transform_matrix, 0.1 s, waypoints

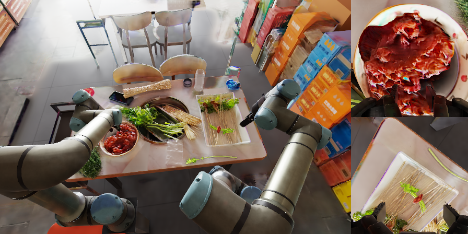R 368 -355 259, 20 16 -96, -61 79 0, 87. L 450 367 93, -3 -25 -97, 11 96 -26, 47. Camera -142 2 1067, 56 0 -83, -4 -100 -3
right matrix: -0.762 -0.615 0.205 0.368 -0.593 0.789 0.165 -0.355 -0.263 0.004 -0.965 0.259; gripper: 0.087
left matrix: -0.994 0.106 -0.027 0.450 0.109 0.961 -0.254 0.367 -0.001 -0.255 -0.967 0.093; gripper: 0.047

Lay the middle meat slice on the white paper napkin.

right matrix: -0.759 -0.619 0.203 0.367 -0.596 0.786 0.164 -0.355 -0.260 0.004 -0.965 0.260
left matrix: -0.994 0.104 -0.028 0.449 0.108 0.961 -0.255 0.366 0.001 -0.256 -0.967 0.091
